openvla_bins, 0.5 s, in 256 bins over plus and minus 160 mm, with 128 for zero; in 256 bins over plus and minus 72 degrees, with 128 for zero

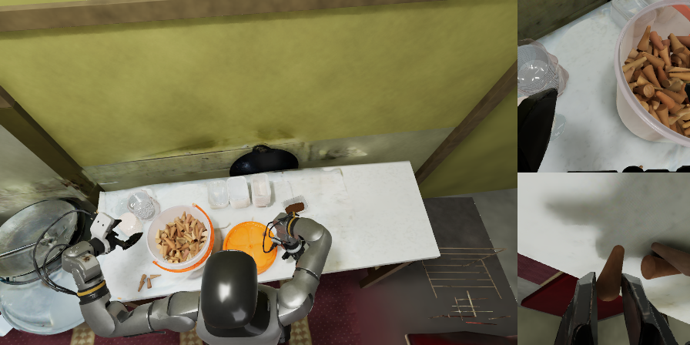R 153 317 1072, 36 70 61, 63 -67 39, 16. L -394 169 888, 41 -29 86, 88 38 -29, 82. Camera 1114, 0 -52 -86

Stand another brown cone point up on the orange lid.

127 99 82 151 105 142 39 128 128 128 128 128 128 255
